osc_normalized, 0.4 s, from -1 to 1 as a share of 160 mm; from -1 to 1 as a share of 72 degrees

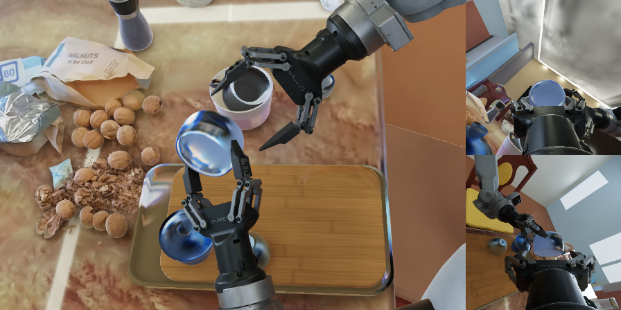R 421 162 246, -16 91 -39, 49 42 77, 102. L 408 205 232, 88 -7 47, -37 -71 59, 83. Camera -42 226 853, 56 -6 -82, -27 -96 -11

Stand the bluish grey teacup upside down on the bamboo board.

[-0.039, 0.163, -0.060, 0.006, 0.002, 0.008, -1.00, 0.001, 0.000, 0.003, 0.000, 0.000, 0.000, 0.16]
